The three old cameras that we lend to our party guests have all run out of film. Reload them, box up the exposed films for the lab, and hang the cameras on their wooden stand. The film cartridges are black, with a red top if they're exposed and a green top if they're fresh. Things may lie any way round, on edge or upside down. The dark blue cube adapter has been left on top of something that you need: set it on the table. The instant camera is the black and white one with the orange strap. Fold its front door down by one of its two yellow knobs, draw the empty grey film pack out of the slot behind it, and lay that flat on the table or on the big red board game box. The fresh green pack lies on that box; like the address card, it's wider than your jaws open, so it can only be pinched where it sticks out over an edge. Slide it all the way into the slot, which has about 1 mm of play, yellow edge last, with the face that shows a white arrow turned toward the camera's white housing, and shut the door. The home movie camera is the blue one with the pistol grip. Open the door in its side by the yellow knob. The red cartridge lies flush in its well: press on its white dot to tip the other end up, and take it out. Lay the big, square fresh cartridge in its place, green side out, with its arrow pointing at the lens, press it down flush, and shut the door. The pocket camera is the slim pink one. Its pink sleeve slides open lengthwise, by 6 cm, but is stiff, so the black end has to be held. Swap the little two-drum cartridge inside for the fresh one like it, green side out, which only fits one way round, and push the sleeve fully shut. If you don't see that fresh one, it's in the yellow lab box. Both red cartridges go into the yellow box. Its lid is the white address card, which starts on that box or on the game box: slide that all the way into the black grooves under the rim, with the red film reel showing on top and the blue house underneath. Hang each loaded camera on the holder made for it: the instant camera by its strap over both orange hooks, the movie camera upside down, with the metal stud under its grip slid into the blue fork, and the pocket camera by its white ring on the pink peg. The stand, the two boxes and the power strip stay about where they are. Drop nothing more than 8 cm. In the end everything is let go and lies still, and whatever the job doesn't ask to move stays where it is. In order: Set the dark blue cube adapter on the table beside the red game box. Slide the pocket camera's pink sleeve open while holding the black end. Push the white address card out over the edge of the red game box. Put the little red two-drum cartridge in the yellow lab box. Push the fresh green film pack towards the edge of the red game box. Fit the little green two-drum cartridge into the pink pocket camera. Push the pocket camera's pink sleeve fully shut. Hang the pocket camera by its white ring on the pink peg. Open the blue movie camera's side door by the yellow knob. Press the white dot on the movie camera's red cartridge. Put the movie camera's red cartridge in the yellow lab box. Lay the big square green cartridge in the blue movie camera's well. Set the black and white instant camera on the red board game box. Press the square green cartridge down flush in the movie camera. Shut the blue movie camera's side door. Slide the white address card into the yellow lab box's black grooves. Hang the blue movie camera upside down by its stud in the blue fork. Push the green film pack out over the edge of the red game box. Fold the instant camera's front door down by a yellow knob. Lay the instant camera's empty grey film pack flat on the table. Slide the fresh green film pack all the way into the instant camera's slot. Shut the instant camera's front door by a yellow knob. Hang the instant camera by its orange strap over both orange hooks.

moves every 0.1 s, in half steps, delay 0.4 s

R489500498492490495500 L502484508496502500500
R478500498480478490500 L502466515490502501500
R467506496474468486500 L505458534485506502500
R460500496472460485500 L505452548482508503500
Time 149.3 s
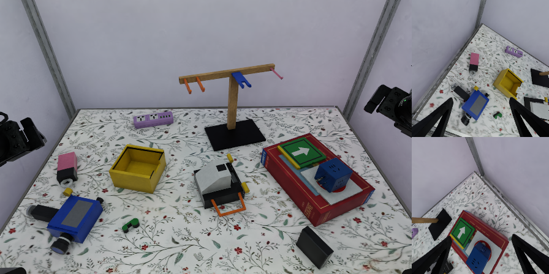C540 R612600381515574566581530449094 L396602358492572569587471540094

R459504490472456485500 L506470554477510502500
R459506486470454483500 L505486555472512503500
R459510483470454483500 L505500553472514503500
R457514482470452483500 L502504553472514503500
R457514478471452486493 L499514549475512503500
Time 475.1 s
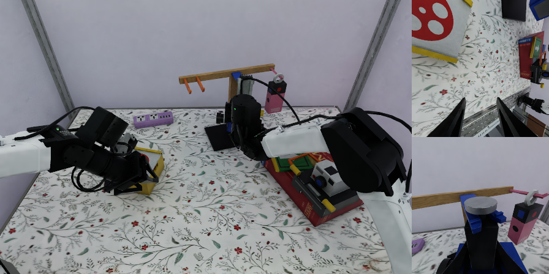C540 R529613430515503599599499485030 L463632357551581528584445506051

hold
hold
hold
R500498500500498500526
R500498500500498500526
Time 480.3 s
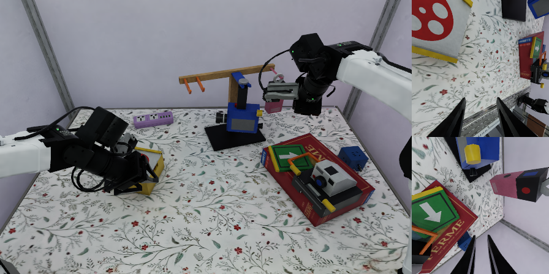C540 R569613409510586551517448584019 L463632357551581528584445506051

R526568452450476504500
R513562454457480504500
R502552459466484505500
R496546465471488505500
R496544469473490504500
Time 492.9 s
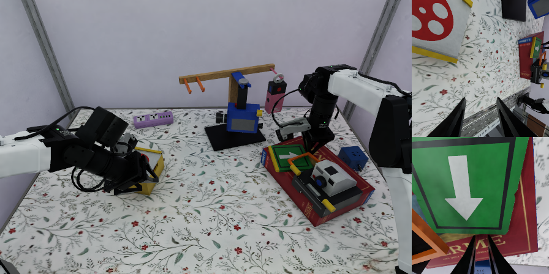C540 R579645397500600495494505600018 L463632357551581528584445506051

R512504507507504497500
R512504507507504497500
R512502507507504497500
R512504507505504496500
R512502507505504496500
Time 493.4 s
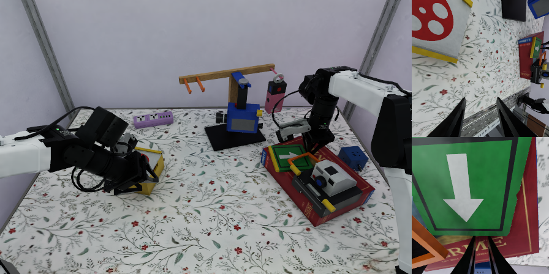C540 R579646397500600497494503600018 L463632357551581528584445506051

R512502507505504496500
R512502507505504496500
R512502507505504496500
R512502507505504496500
R512502507505504496500
R512502507505504496500
R512502507505504496500
R512502507505504496500
R506502509505504496500
R501502510507504497500
R496502510507504497500
R491500511507504497500
R490500512508500495500
R486500515508496495500
R481500514507494497500
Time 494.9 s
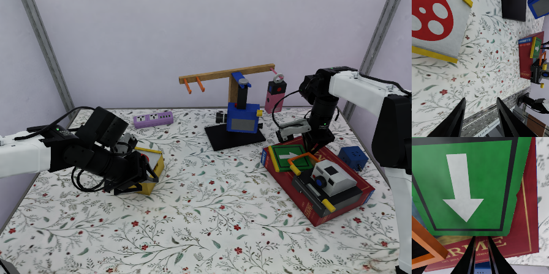C540 R579646397499600497495503600018 L463632357551581528584445506051

R478500517507490497500
R472500518506488499500
R468500520507484500500
R463500521508482503500
R458502521508480505500
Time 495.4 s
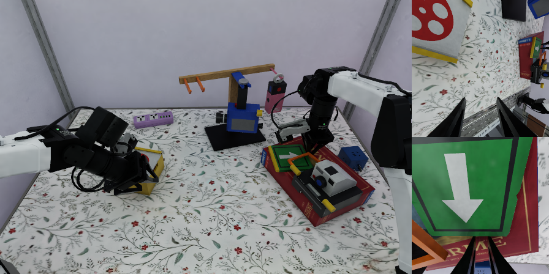C540 R579646397502600497495503600018 L463632357551581528584445506051

R457502520508480505500
R453502518507480507500
R450502518507478507500
R449502517506478509500
R453502515506482509500
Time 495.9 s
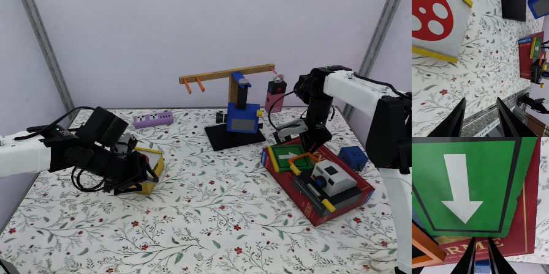C540 R578646398505600497490504599018 L463632357551581528584445506051

R459502512506486509500
R463502510505490510500
R463502510504490509500
R463502510505490508500
R463502510505492508500
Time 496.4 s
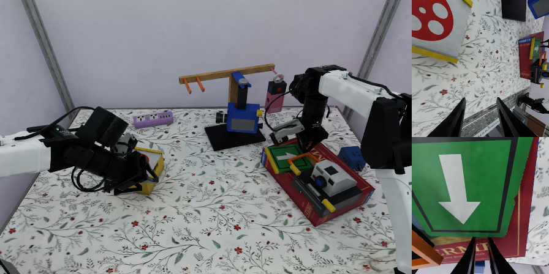C540 R576646399506600498483503598018 L463632357551581528584445506051

R466502509506492509500
R471502508504494509500
R477502507504496509500
R478502505502496508500
R481502504502498508500
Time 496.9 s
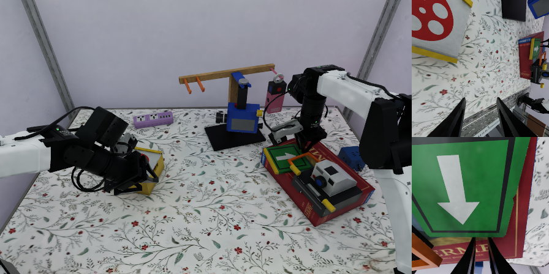C540 R575646400505600498481503598018 L463632357551581528584445506051

R481502504502498508500
R483502504502498508500
R483502504503498507500
R486502503501500506500
R486502503
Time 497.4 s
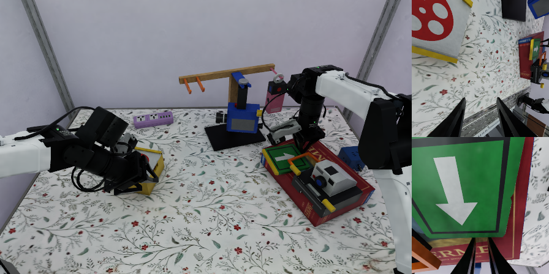C540 R574646400505600499479502598018 L463632357551581528584445506051

R489502502
R490502501
R492502502
R490500501
R490500501
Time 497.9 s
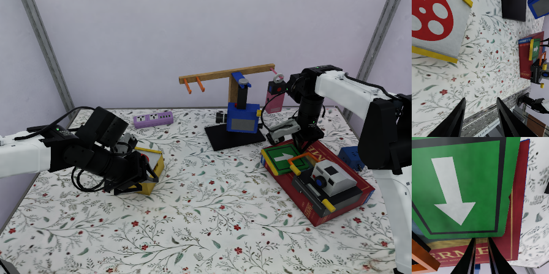C540 R573646400504600500479501598018 L463632357551581528584445506051

R490500501
R492500502
R492500502
R492500502
R492500502
R492500502
R499496502 L512478507501498498500
R506490502 L522458514502498497500
R509478501 L549446524503496492500
R513466501 L568442531503494488500
R518460502 L569460525500494488500
R526446500 L575472524499492487500
R535432494 L582474528502490485500
R540426490500504493500 L582470531505492482500
R543418480502504494500 L592470530507492478500
R545414470500502493500 L596468532508490477500
